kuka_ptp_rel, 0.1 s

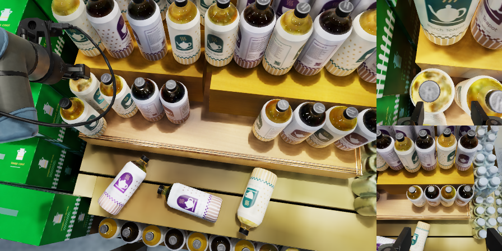R joints -74 -55 -110 -78 84 15, 380 -365 703, 48 1 -88, 0 -100 -2, 88. L joints -70 -104 -124 -22 86 12, 569 349 352, 36 4 -93, 13 -99 0, 58. Camera 271 -47 953, 31 11 -95, 15 -99 -6

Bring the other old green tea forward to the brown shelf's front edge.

L: PTP_REL {A1 -0.92, A2 0.16, A3 -0.09, A4 -0.55, A5 -1.63, A6 4.73}
